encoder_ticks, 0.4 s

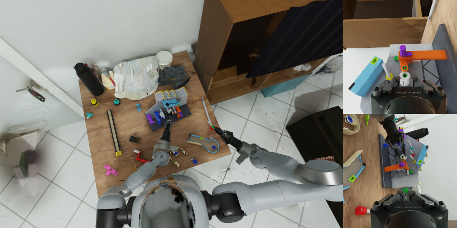R joints -92 -21 -8 114 -16 15 50, 381 -295 174, 72 65 -26, 34 0 94, 12. L joints 66 -72 21 -98 74 38 -5, 519 -42 118, 96 -28 1, 2 1 -100, 25. Camera 78 -21 1264, 36 -2 -93, -8 -100 -1
996,1812,1956,3348,1870,2220,2622,12,2794,1233,2287,931,2894,2484,1988,25

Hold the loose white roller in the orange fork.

996,1812,1956,3348,1870,2220,2622,0,2817,1248,2224,924,2900,2346,1991,0
